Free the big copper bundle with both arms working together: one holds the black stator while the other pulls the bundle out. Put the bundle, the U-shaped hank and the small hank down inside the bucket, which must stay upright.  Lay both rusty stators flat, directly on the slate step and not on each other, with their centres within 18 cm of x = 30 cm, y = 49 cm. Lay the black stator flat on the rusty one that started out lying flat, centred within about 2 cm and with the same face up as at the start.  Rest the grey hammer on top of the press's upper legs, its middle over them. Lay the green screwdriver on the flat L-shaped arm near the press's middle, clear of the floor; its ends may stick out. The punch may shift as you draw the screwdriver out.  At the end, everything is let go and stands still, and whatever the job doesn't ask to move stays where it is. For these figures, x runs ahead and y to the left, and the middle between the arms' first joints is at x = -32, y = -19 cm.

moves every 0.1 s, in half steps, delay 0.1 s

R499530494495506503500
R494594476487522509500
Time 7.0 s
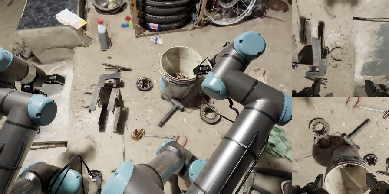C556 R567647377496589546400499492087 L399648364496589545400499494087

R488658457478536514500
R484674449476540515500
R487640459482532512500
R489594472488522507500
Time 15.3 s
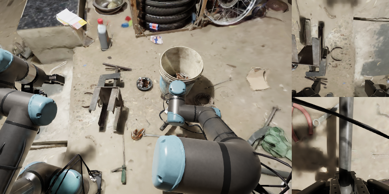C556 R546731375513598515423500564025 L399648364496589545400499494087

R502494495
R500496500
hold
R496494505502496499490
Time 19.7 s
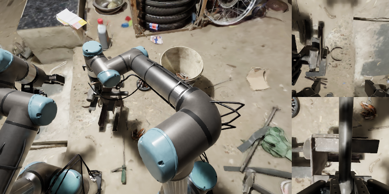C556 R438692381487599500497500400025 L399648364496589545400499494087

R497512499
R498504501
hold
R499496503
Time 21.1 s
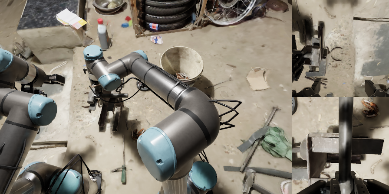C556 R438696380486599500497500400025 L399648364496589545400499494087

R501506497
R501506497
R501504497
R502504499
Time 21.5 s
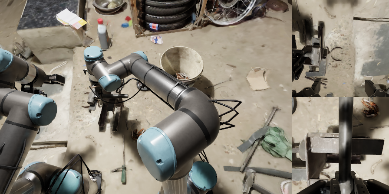C556 R438697380486599500497500400025 L399648364496589545400499494087

R500504500
R500506500
R500504500
R500506500
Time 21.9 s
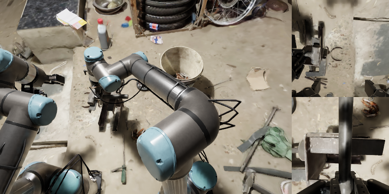C556 R438697380486599500497500400025 L399648364496589545400499494087

R502506499
R502508499
R502508499
R501508497
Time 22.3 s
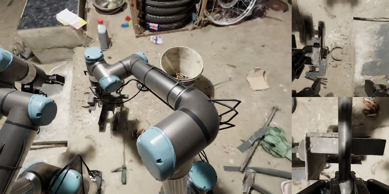C556 R438698380486599501497500400025 L399648364496589545400499494087

R500500500
R500500500
hold
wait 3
R500498500500500500522
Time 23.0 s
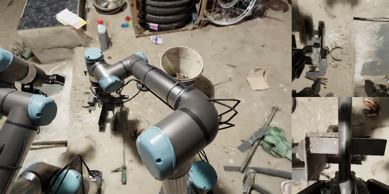C556 R438698380486599501497500400025 L399648364496589545400499494087

R500498500500500500522
R500498500500500500522
R500498500500500500522
R504476498500500500515
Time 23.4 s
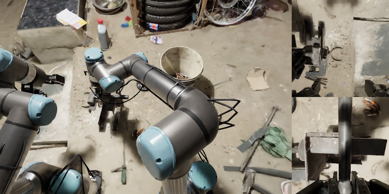C556 R437698380486599501497500400039 L399648364496589545400499494087

R508452498
R520416491500496500500
R533386485500492500500
R555380463500478500500
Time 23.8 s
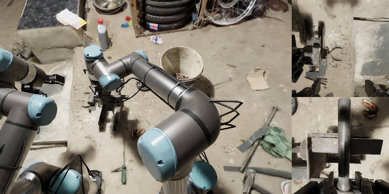C556 R438694380486599501497500400047 L399648364496589545400499494087

R574384444499466498500
R580402437499462498500
R578420438499460498500
R559446453499470498500
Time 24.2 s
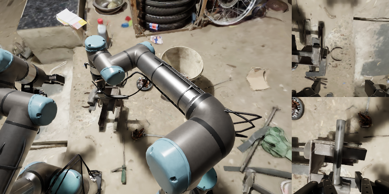C556 R446680375487599499509500400047 L399648364496589545400499494087

R539466468499480498500
R524482481500490500500
R512490489
R508496494
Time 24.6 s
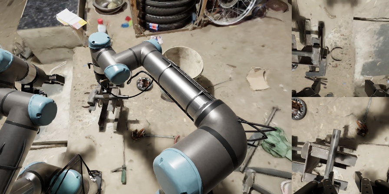C556 R451675370487599498519500402047 L399648364496589545400499494087

R505498497
R504498498
R501504493500496500500
R498516479500488500500
R494536455499474498500
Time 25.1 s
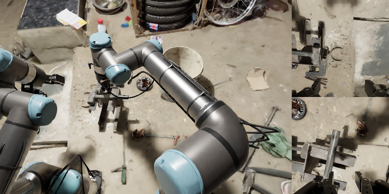C556 R452675370487599498520500402047 L399648364496589545400499494087

R491560423499458498500
R489584395497442499500
R491608364497426499500
R496626336497412499500
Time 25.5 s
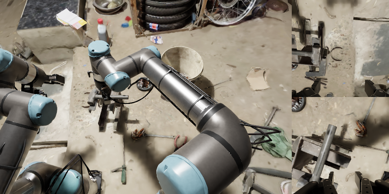C556 R450681362488599495534499406047 L399648364496589545400499494087

R506642313496402500500
R520652296496394500500
R520618339496418502500
R533622333495414503500
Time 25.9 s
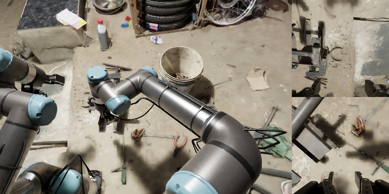C556 R450698341492599490567498426047 L399648364496589545400499494087

R545624326495412503500
R560632311493404504500
R571636303493400504500
R582630306491402505500
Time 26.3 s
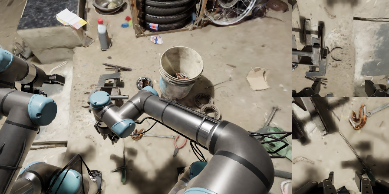C556 R455713320495599485590498456047 L399648364496589545400499494087

R586620322491408505500
R582604345491420505500
R573584374493434504500
R557560408495452503500
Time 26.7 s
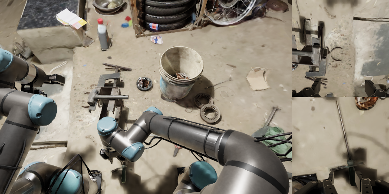C556 R464727299500598481600499493047 L399648364496589545400499494087

R539538441496468502500
R523520467498482501500
R513510482498490501500
R507504492
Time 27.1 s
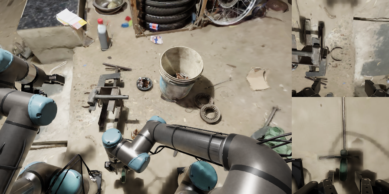C556 R470733290502598479600500509047 L399648364496589545400499494087

R504502495
hold
hold
hold
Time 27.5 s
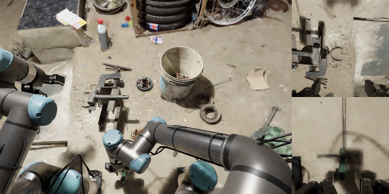C556 R470734289502598479599500511047 L399648364496589545400499494087

hold
R499510498500502500500
R499520498
R499528498500506500500
R499530498
R498530496
R500530496
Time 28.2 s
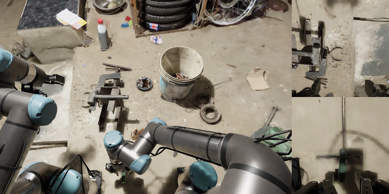C556 R470736289502598479600500509047 L399648364496589545400499494087

R500528496
R500526496502502499500
R500524496
R500522496
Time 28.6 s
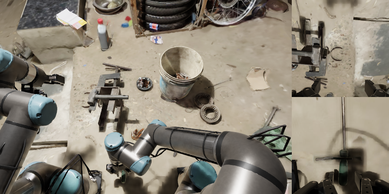C556 R470739289502598479600500508047 L399648364496589545400499494087

R500520496
R501518497
R501516497
R501516497
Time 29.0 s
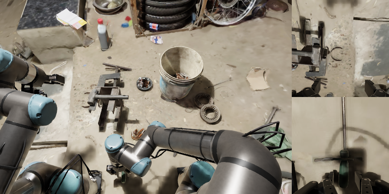C556 R470742288502598479600500508047 L399648364496589545400499494087

R501512497
R501512497
R501510497
R501510497
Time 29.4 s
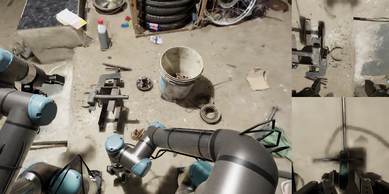C556 R470743288502598479600500508047 L399648364496589545400499494087

R501510497
R501510497
R499510498
R500508500
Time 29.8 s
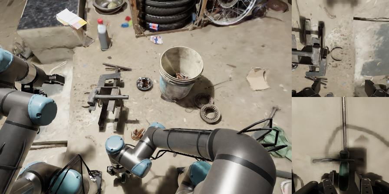C556 R470744288502598480600500508047 L399648364496589545400499494087

R500508500
R500508500
R501508497
R501510497
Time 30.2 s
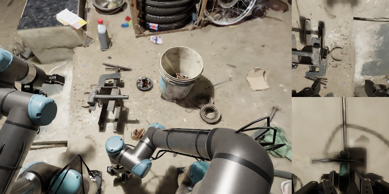C556 R470745288502598480600500508047 L399648364496589545400499494087

R501510497
R501508497
R500506500500502500460
R500504500500502500460
